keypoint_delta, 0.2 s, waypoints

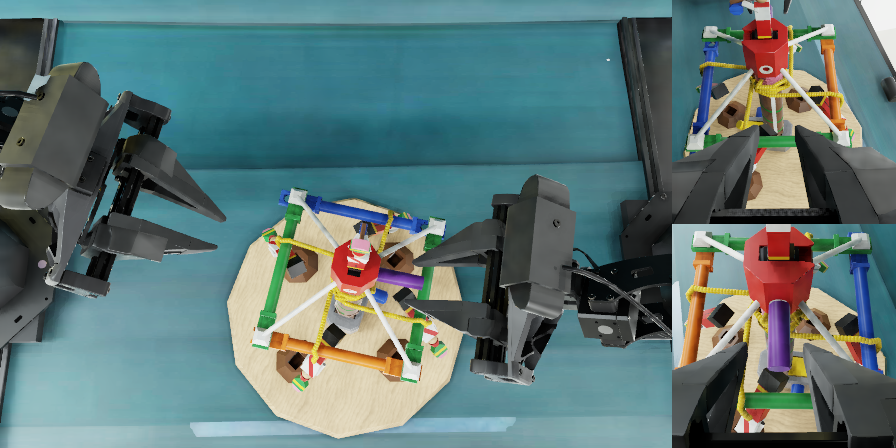R 80 527 99, -80 58 15, 20 2 98, 33. L -100 459 130, 84 50 -22, -24 -3 -97, 20. Camera 775, 1 96 28, 100 -1 0

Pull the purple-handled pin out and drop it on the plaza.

R493503500500502500504501509 L501500499500501506498500497
